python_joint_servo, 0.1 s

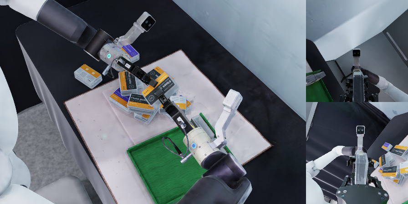R joints 67 49 -93 -71 106 29 64, 439 -64 224, -2 100 0, 52 2 -86, 31. L joints -62 44 96 -86 -121 5 -45, 439 -20 225, 25 -96 13, -52 -1 85, 30. Camera 141 -550 932, 30 54 -79, 88 -48 0
right.servo_j([1.175, 0.857, -1.618, -1.241, 1.842, 0.504, 1.119])
right.gripper.move(0.031)
left.servo_j([-1.079, 0.774, 1.676, -1.496, -2.106, 0.080, -0.787])
left.gripper.move(0.030)

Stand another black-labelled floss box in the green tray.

right.servo_j([1.175, 0.857, -1.618, -1.241, 1.842, 0.504, 1.120])
right.gripper.move(0.000)
left.servo_j([-1.079, 0.774, 1.676, -1.495, -2.106, 0.080, -0.788])
left.gripper.move(0.000)
